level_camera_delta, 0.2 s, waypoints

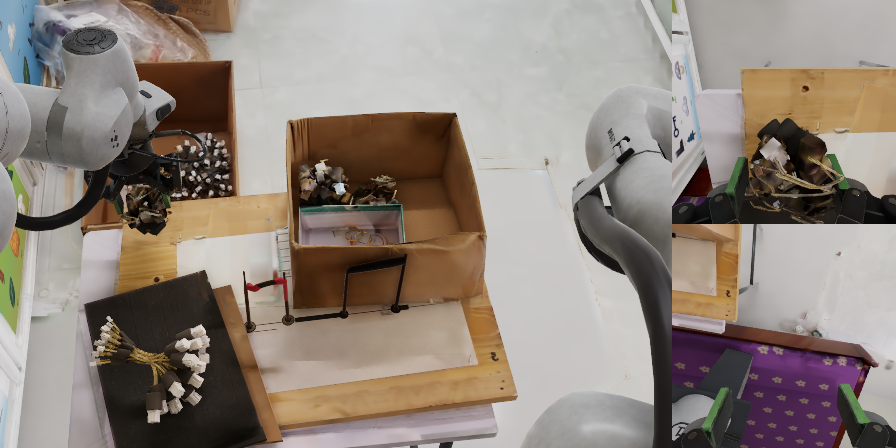R 385 827 547, -3 100 1, 95 2 31, 85. L -307 1029 779, 0 100 0, 99 0 15, 65. Camera 1120, 0 81 58, 100 0 0

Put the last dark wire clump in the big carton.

R500500500500500500499 L500498501500499500461
